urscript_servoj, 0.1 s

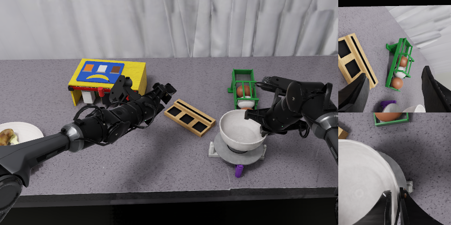R joints 4 76 -67 6 60 12, 319 -254 124, 43 10 -90, -13 -98 -17, 8. L joints -36 88 -61 12 -4 -77, 388 11 168, 77 -56 -32, -2 -52 86, 65. Camera -251 0 726, 72 0 -69, 0 -100 0
servoj([0.0615, 1.3244, -1.1692, 0.1015, 1.0497, 0.2046]) # right
rq_move(233) # right
servoj([-0.6256, 1.5396, -1.0660, 0.2161, -0.0714, -1.3454]) # left
rq_move(89) # left

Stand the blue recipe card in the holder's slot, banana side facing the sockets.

servoj([0.0673, 1.3383, -1.1623, 0.1061, 1.0414, 0.2099]) # right
rq_move(255) # right
servoj([-0.5528, 1.5736, -1.1449, 0.2426, 0.0409, -1.2628]) # left
rq_move(92) # left
